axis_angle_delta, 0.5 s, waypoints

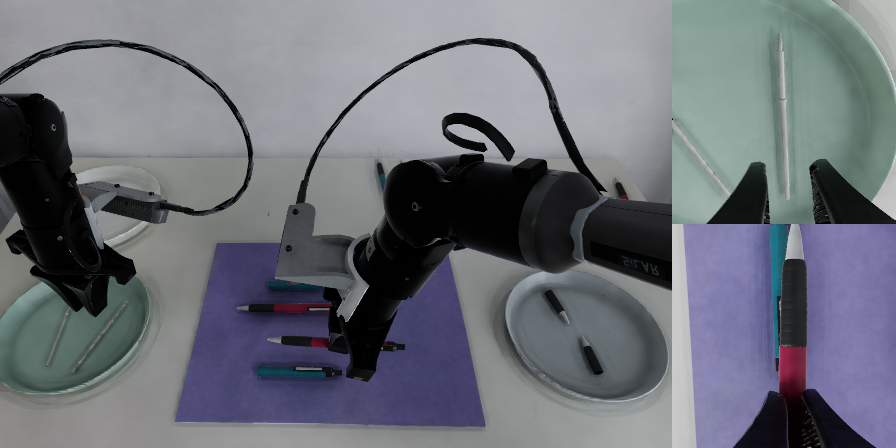R 284 7 80, 2 30 -95, 100 -4 1, 10. L 334 297 63, -13 3 -99, -28 -96 1, 20. Camera 15 2 512, 71 3 -70, 3 -100 -1

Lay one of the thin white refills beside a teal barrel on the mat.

right position: -2.7 2.9 -2.0; rotation: 0.19 0.42 0.89 2.9; gripper: 0.0
left position: -0.3 0.3 0.2; rotation: 0.60 0.65 -0.47 1.6; gripper: 2.0
